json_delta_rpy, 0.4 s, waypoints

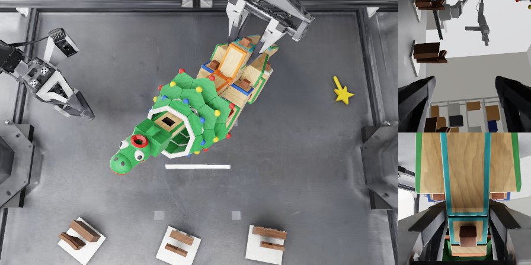R 146 -73 268, -57 39 -73, -57 -82 0, 31. L 95 231 126, -57 -82 6, -1 8 100, 56. Camera -156 -1 806, 29 0 -96, 0 -100 0

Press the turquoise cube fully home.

{"right": {"position": {"x": 27.9, "y": -9.3, "z": -42.1}, "rotation": {"roll": -9.8, "pitch": -11.4, "yaw": -7.9}, "grip": 0.00}, "left": {"position": {"x": -0.7, "y": 0.4, "z": 0.1}, "rotation": {"roll": 0.4, "pitch": -0.4, "yaw": -0.1}, "grip": 1.00}}
